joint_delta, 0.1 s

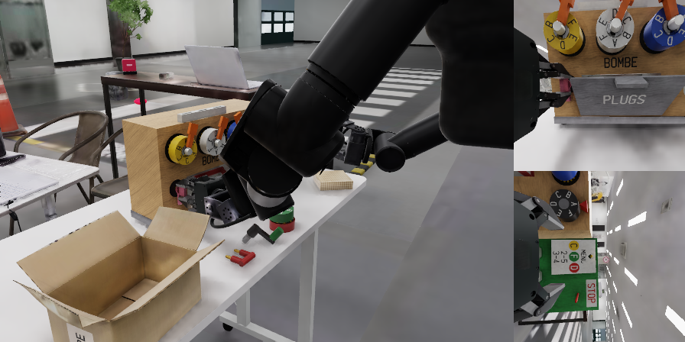R joints -4 -27 33 -70 -22 -40 -33, 500 -293 215, 98 -16 13, -17 -99 0, 100. L joints -33 25 -77 -68 -25 35 32, 559 120 117, 98 -15 -13, -12 3 -99, 28. Camera -128 780 500, 55 -76 -33, -81 -58 0

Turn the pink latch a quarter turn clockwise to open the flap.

R500500500500500500500499 L506499510500491497495488
